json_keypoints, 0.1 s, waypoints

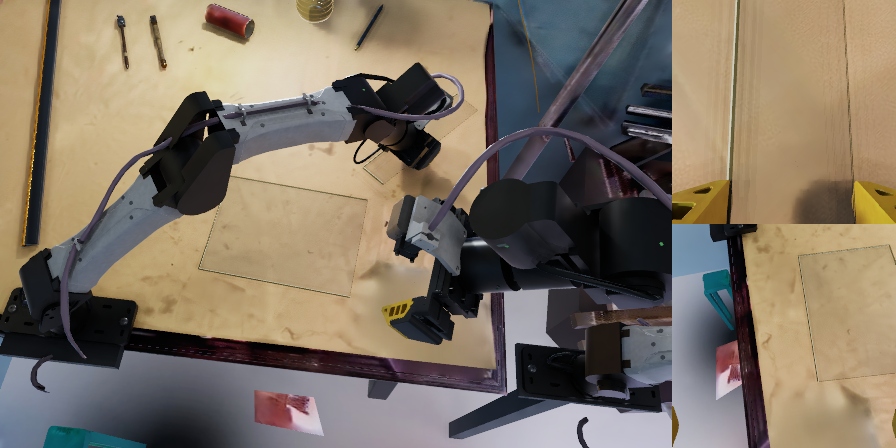R 35 -84 260, 10 73 -67, 98 -17 -4, 93. L 381 -116 36, 43 -39 -81, -65 -76 2, 51. Camera -193 -21 820, 45 3 -89, 11 -99 2
{"right": {"points": [23.0, -171.3, 341.4, -20.6, -73.9, 262.5, 90.8, -93.1, 258.4]}, "left": {"points": [328.7, -69.4, 132.8, 357.7, -143.5, 36.1, 404.1, -89.3, 34.9]}}

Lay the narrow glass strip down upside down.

{"right": {"points": [24.0, -167.6, 335.4, -17.8, -75.1, 249.7, 94.4, -94.3, 249.8]}, "left": {"points": [331.5, -71.5, 109.3, 365.9, -143.2, 13.5, 408.2, -92.3, 13.5]}}
